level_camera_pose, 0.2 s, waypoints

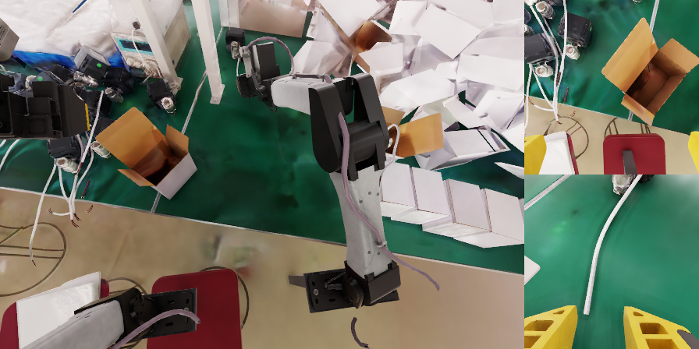R -19 509 574, -32 58 75, 92 -1 40, 30. L -295 248 188, -6 89 46, 99 1 10, 94. Camera 553, 5 91 42, 100 -5 0
R495627393468558575592499540030 L426562297494589546599501510094

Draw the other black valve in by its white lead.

R492626394466558575591500541029
